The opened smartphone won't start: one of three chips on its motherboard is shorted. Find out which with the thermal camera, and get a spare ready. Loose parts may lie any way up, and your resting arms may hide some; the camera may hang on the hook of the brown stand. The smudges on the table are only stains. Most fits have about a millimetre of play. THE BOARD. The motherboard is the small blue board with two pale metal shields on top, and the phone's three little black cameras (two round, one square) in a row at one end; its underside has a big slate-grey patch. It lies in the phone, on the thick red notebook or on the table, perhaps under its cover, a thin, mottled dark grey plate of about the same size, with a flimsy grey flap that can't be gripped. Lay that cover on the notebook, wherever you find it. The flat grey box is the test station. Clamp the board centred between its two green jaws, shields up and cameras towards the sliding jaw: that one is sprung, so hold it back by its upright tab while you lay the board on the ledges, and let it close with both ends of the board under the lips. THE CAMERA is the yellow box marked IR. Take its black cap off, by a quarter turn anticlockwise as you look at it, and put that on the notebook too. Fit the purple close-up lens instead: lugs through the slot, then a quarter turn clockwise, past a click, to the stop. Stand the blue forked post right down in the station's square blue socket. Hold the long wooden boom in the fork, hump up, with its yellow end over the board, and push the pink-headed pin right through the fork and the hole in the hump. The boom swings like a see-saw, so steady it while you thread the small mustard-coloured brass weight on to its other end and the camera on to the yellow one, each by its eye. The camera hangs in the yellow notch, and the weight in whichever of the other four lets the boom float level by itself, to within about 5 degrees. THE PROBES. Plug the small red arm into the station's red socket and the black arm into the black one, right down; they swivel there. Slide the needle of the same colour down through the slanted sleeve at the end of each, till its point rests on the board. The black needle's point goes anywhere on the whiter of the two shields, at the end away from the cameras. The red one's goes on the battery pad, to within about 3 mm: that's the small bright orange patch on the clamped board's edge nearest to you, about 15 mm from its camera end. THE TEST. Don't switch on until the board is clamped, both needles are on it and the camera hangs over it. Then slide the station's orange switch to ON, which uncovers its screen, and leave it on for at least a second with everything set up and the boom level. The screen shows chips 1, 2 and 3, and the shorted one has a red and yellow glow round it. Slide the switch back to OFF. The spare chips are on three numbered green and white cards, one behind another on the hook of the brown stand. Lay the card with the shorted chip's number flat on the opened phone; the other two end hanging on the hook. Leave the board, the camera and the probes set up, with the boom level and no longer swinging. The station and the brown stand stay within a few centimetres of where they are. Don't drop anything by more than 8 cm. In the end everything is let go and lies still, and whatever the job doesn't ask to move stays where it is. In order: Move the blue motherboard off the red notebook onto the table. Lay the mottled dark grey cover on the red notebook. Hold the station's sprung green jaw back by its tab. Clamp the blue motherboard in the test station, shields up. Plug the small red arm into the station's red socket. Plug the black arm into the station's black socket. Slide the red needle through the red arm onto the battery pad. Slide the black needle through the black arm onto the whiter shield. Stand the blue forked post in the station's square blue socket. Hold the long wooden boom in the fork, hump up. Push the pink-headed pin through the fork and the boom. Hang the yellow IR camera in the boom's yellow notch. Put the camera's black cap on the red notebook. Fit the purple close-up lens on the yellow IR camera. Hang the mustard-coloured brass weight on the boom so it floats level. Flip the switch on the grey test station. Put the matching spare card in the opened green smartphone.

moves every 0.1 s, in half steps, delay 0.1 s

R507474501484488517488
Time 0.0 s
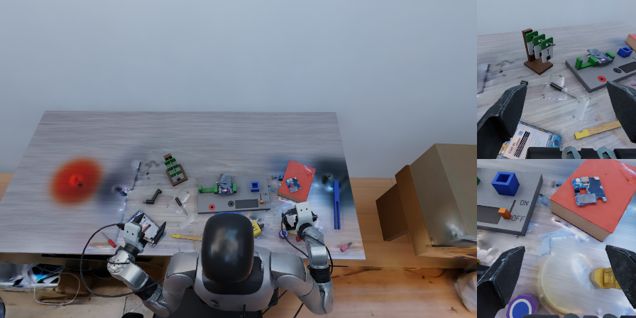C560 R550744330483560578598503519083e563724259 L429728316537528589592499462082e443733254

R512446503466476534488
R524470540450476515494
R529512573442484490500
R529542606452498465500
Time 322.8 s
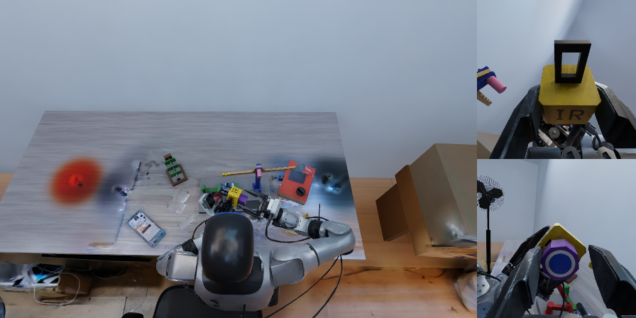C560 R503701326413466537542491590047e575697294 L501702327548420537471446421046e442735284

R499506498502498495500 L496500506
R499506498504498494500 L496500506
R498506496504498494500 L496500506
R498506496504496494500 L496500506
R498506496504496494500 L496500506
R498508496504496494500 L496500506
R499508498502498495500 L496500506
R499508498502498495500 L496500506
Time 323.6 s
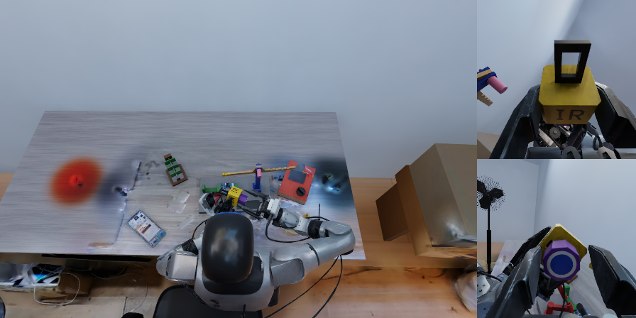C560 R503701325413466536541491591047e575697294 L501702327548420537471446421046e442735284

R499508498502498495500 L496500506
R499508498502498495500 L497500504
R499508498502498495500
R499508498502498495500
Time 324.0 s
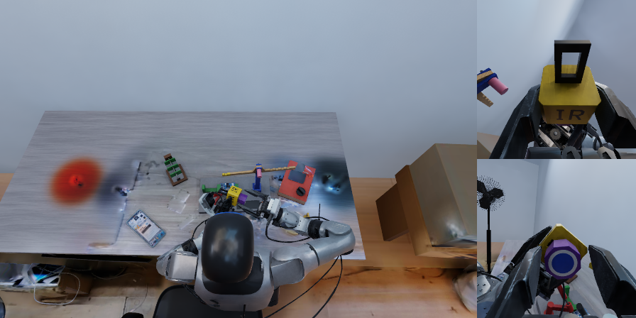C560 R503701325413466536541491591047e575697294 L501702328547420538471446421046e442735284

R499508498502498495500
R499506498502498495500
R499506498
hold
hold
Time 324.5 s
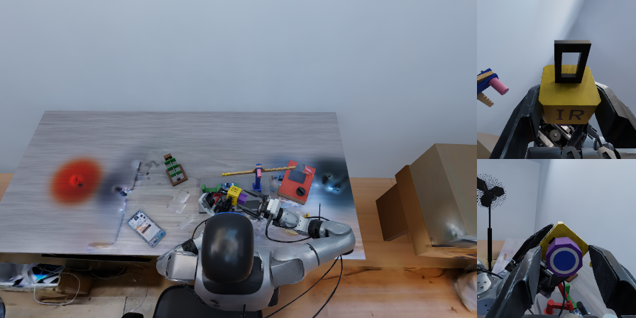C560 R502702325412467535541490591047e575697294 L501702328547420538472446421046e442735284

hold
R519508493
R536512487
R549514483
R549514481
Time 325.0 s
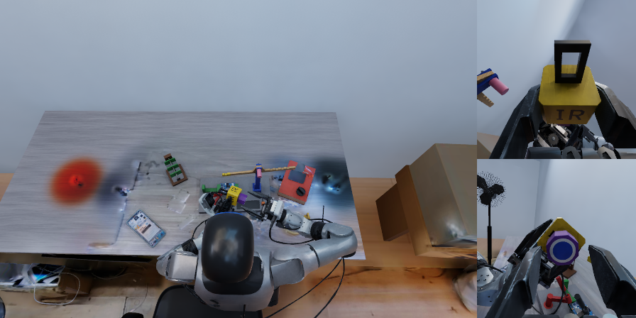C560 R506704324412468535541489591047e576696291 L501702328547420538472446421046e442735284

R569534464488520488500
R587554445475540476500
R594566432466548472500
R590566439465548479500
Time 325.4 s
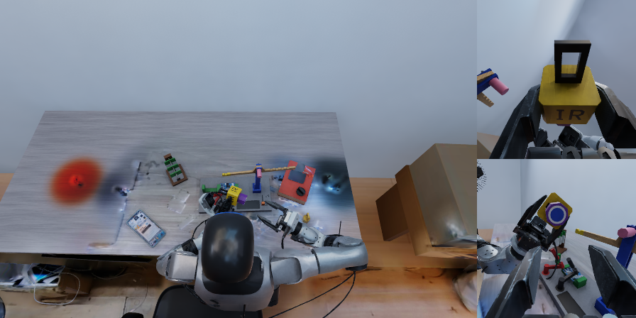C560 R520712318417483554555494583047e579690282 L501702328547420538472446421046e442735284

R598574459463550483500
R604584472460552482500
R608592490456556483500
R610600498454558482500
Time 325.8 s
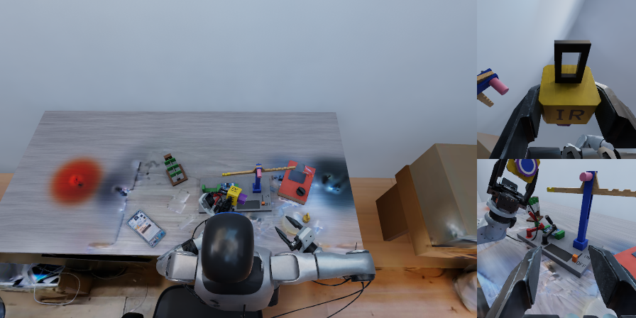C560 R539727311441510580580503559047e580687274 L501702328547420538472446421046e442735284

R613608514454564482500
R613614517453564481500e501518488
R609618518454566478500e500522491
R608612525458568478500
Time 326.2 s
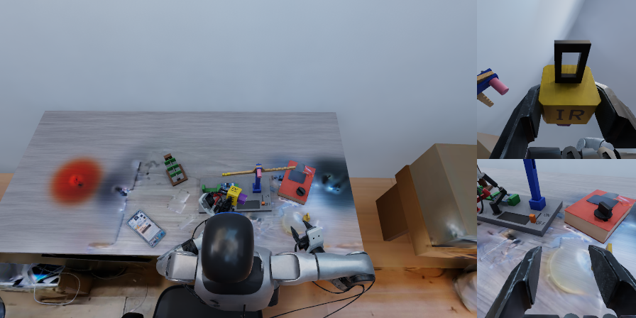C560 R557745316477537590597504523047e580690273 L501702328547420538472446421046e442735284

R566572517473544486500
R535540499483522493500
R512516488490506498500
R506510488495502498500
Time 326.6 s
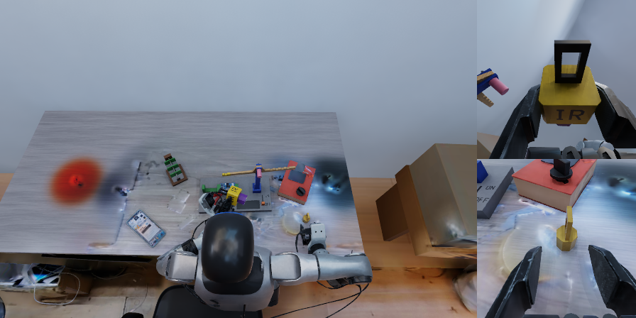C560 R564753320496546589600500504047e580693273 L501702328547420538472446421046e442735284

R502508490
R502506490
R501508488
R501506488
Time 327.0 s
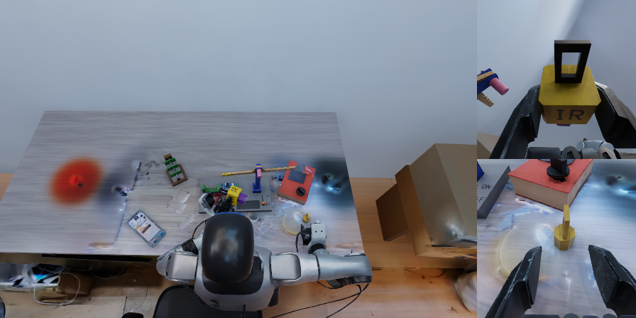C560 R565753320497546589600500503047e580693273 L501702328547420538472446421046e442735284

R501506488
R501506488
R501506488
R501506488
R500506491
R501504493
R501502497
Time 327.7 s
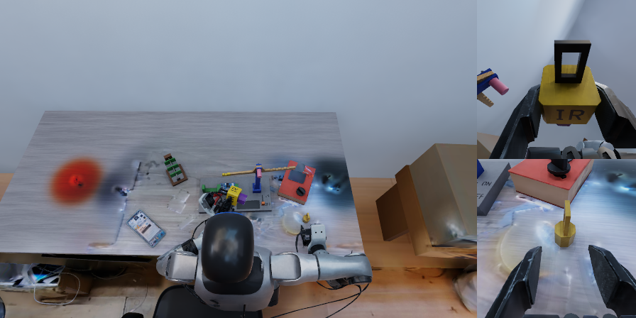C560 R565753319497547588600500503047e580693273 L501702328547420538472446421046e442735284

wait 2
R500508509
R501514520
R502518528
R503518525
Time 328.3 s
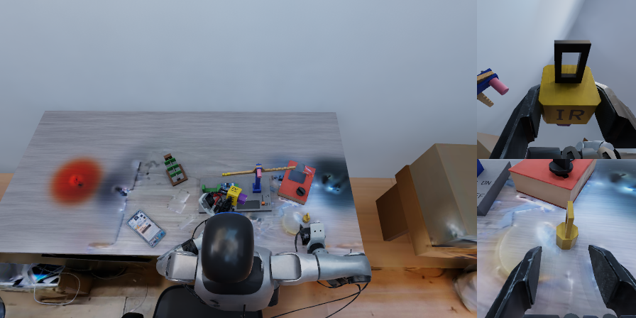C560 R564755322496547588600500504047e580694274 L501702328547420538472446421046e442735284

R504514522
R504510513
R502508513
R500508513
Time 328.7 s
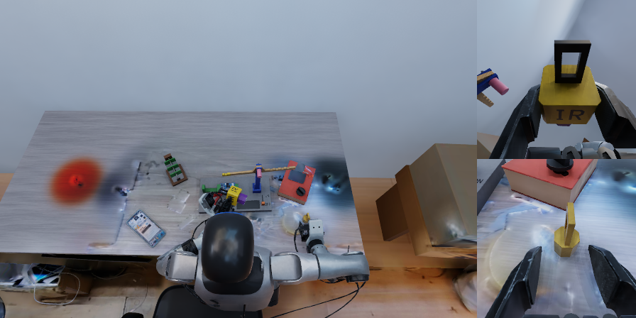C560 R564757324497548588600499504047e580696275 L501702328547420538472446421046e442735284

R502508517
R502508519500504500500
R503506516
R503504510
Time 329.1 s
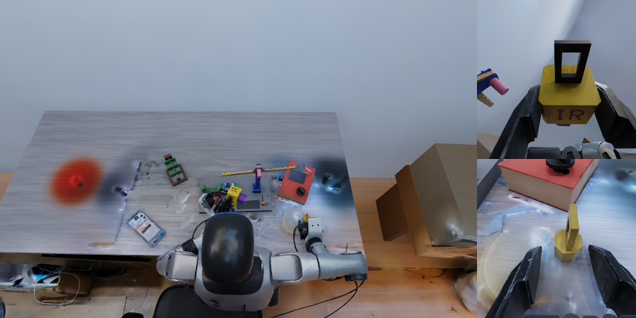C560 R564758327497548588600499504047e580697276 L501702328547420538472446421046e442735284

R503502505
R501500506
R501498506
R501498506501500502460
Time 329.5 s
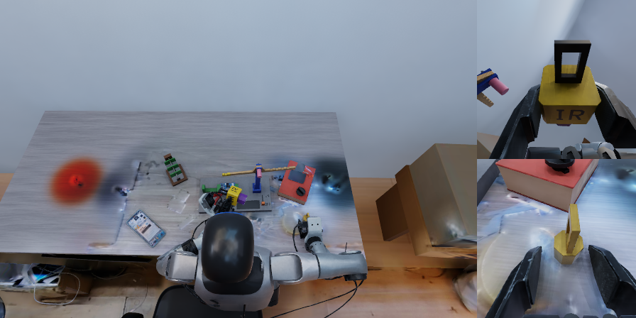C560 R564759327497548588600499503047e579697276 L501702328547420538472446421046e442735284

R502498504501502502460
R502498504500502500468
R502498504502502499475
R500498504500500500475
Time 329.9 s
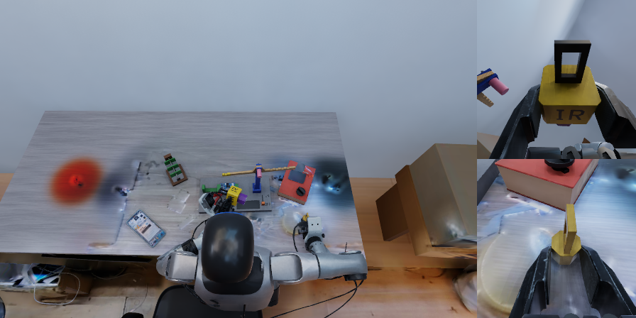C560 R564759327497549587600499503026e579697276 L501702328547420538472446421046e442735284

R502498504500500500475
R500498504
R500498504
R500498504
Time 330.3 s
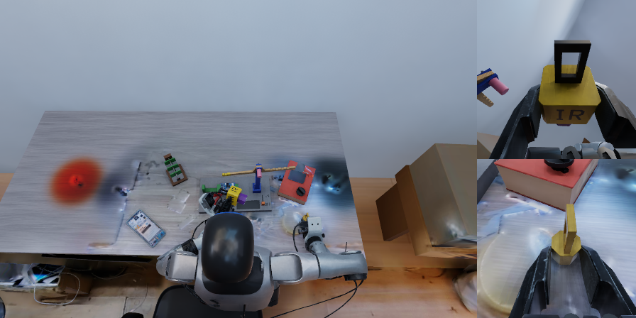C560 R564759327497549587600499504026e579697276 L501702328547420538472446421046e442735284

R502498504
R502498504
R502498504
R502498504
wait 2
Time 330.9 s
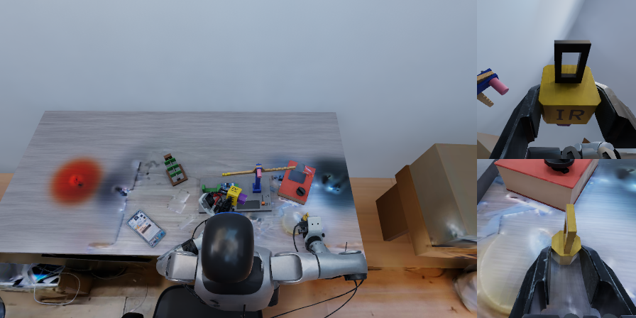C560 R564759327497549587600499503026e579697276 L501702328547420538472446421046e441735284

hold
hold
R500480500 L488490493515504526490
R500462500 L475480485528506553490
R496450500 L465478488538504568490
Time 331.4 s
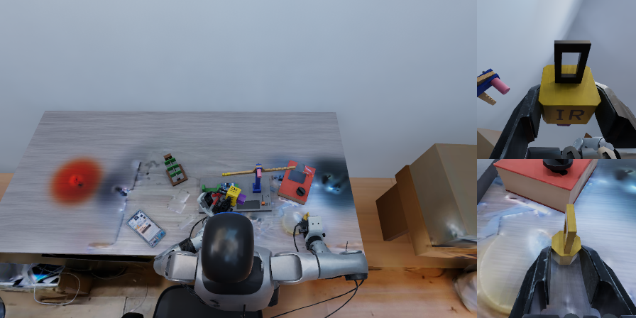C560 R565757327498549587600499503026e580695276 L499703327555424534476446419046e438732285

R491452500 L463480493541502567490
R489436528504500498490 L458498514541498567490e442418504
R489418554505500493490 L451512528542498569490e460428504
R487412578502498495490 L449534551540496569490
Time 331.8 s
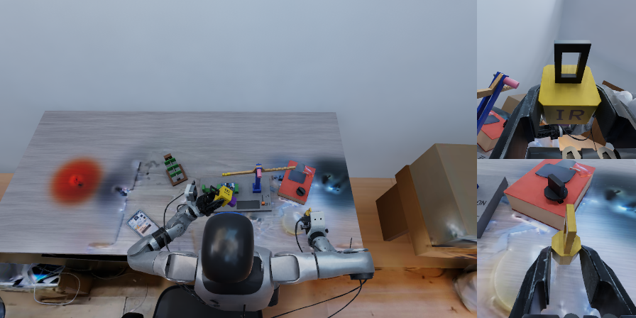C560 R565744332499547588600495504026e579685276 L491704328587453515496464407046e423715288

R484420581498496501490 L446548568539494572490
R479430586495496507490 L452568588536496574490
R479432590494498512490 L453584600532496576490
R477432595496506511490 L462604614528502575490
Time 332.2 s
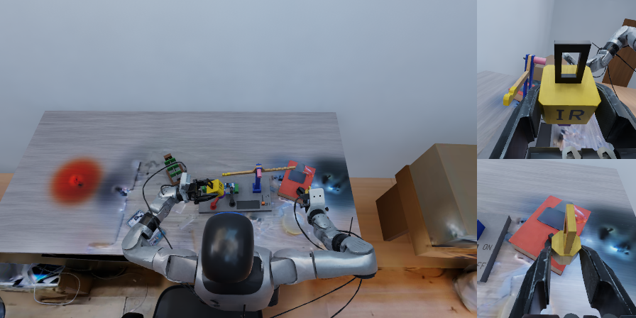C560 R562732345497548588600495505026e578677277 L484713339599487506504487401046e423709294

R479432599499514507490 L465614617525504575490
R479456566501512502490 L478580582514500551490
R482474531502508499490 L487542542504494527490
R483484511504504498490 L503506514501494506490
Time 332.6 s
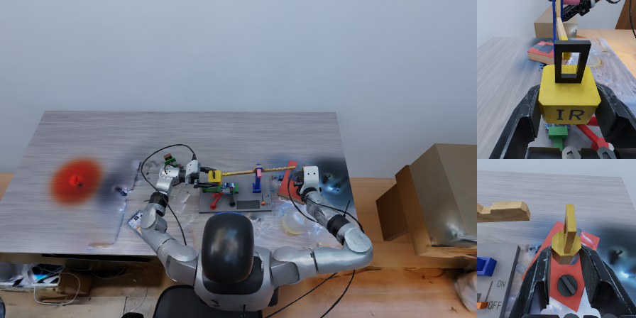C560 R558724359500550586600499501026e578679282 L480730354597524501501502400046e432709309

R472480511507500501490 L517488512
R475478512508498503490 L512482512505496496490
R486478511508498503490 L503482512503496496490
R491478513509500500490 L497482512503496496490
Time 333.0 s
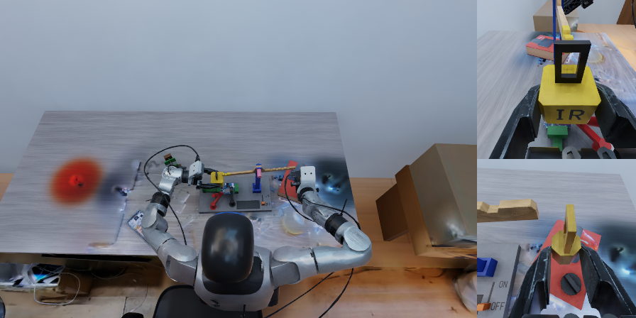C560 R556725359501551586600499499026e578680283 L482732354597526501501501400046e433710309

R493480512509500500490 L494482512503496496490
R493478512509498500490 L494480512505496496490
R493478512508498503490 L494480514505494496490
R493478512507498501490 L494482514505494496490
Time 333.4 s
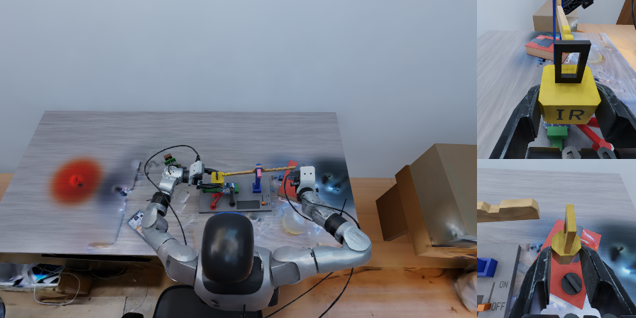C560 R556725358502551586600499498026e578680284 L482732354596526501501501400046e433710309

R495478513509498500490 L493480512505494496490
R495478513509498500490 L493480512505496496490
R495480513509500500490 L494482512503496496490
R494480512507500501490 L494482514503494496490
R494480512508498503490 L494480514505494496490
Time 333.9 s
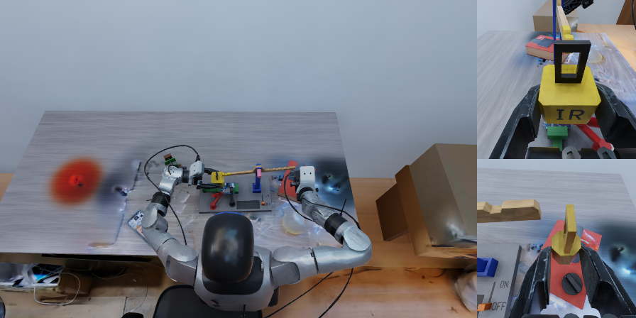C560 R555725359502551586600499499026e578680284 L483732354597526501501501400046e433710309

R494480512508498503490 L493480512505496496490
R497478512509500500490 L493480512505496496490
R497478512509500500490 L493482512503494496490
R497480512509500500490 L495480513505494496490
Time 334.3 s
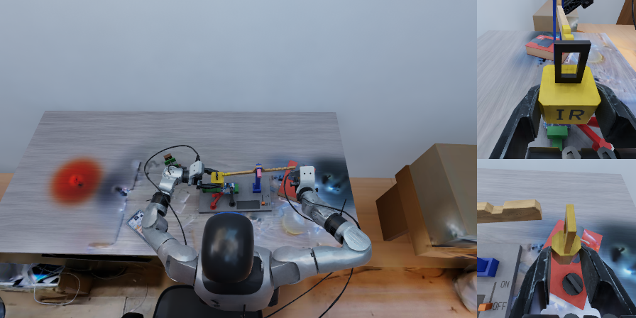C560 R555725359502551586600499499026e578680284 L482732354596526501501501400046e433710309

R494480512507498501490 L494480512505496496490
R496480511507498501490 L493482512503494496490
R496480511507498501490 L493482512503494496490
R497480512509500500490 L493482512503494496490
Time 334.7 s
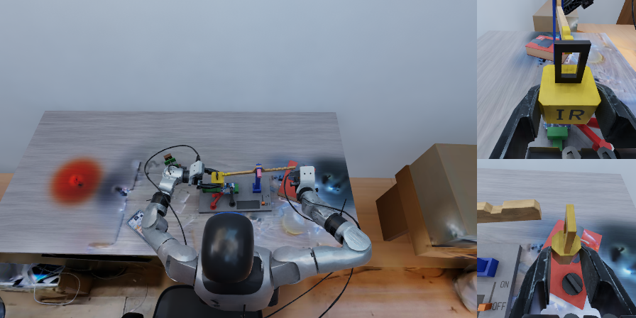C560 R555725359502551586600499499026e578680284 L483732354596526501501501400046e433710309

R497480512509500500490 L491482513503494496490
R495480513509500500490 L491482513503494496490
R494480512507500501490 L494484512503496496490
R494480512507498501490 L494484512505496496490
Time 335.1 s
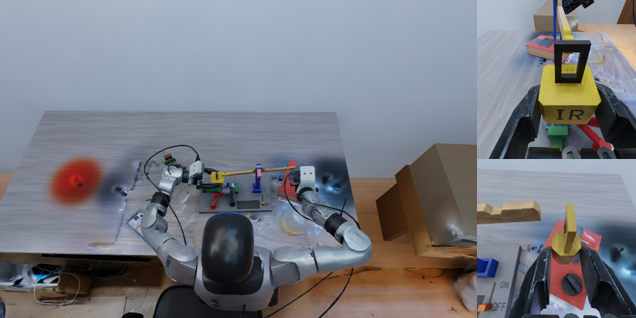C560 R555724359502551586600499499026e578680283 L482732354596527501501501400046e433709309

R494480512507498501490 L496484511505496496490
R494480512507498501490 L498484510505498496490
R495480513509500500490 L497484508
R495480513509498500490 L495484509
